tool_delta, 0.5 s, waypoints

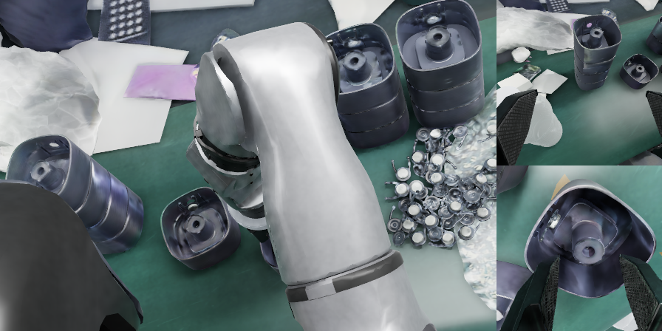R -181 654 258, 0 100 -1, 65 -1 -76, 44. L -491 442 170, 24 57 78, 96 -1 -29, 82. Camera 702, -29 84 45, 94 33 0

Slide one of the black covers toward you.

R505502509499501500456
